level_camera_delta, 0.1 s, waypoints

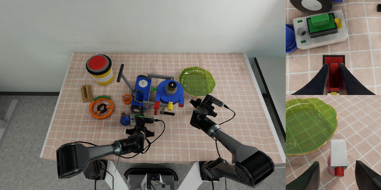R 331 796 364, 46 64 62, 80 0 -59, 45. L -27 848 236, 5 87 49, 99 1 -11, 11. Camera 947, -2 88 47, 100 2 0

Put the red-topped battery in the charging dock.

R500500500500500500501 L493509488501500498489
